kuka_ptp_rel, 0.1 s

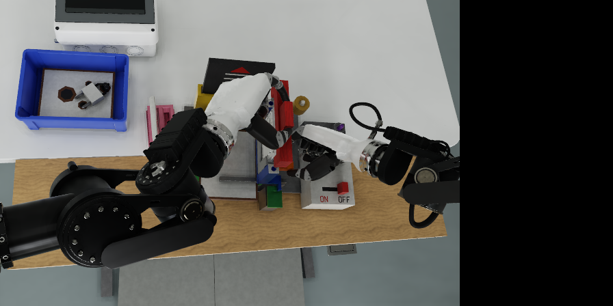R joints 86 -22 -31 101 -17 -29 -18, 330 -22 118, -34 85 -39, 94 30 -15, 16, tips -109 118 151, -123 161 166, -106 114 121, -122 112 104, -143 110 95. L joints -55 34 -10 -112 62 28 32, 376 14 247, -3 -94 -33, 100 -3 1, 39, tips 48 107 187, 51 181 197, 52 125 145, 71 129 131, 93 133 126. Camera 153 203 774, 29 -17 -94, -4 -98 17

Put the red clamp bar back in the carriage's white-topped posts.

R: GRIP(0.0)
L: PTP_REL {A1 0.12, A2 -0.30, A3 0.33, A4 0.08, A5 0.51, A6 0.43, A7 0.33}
L: GRIP(0.0)
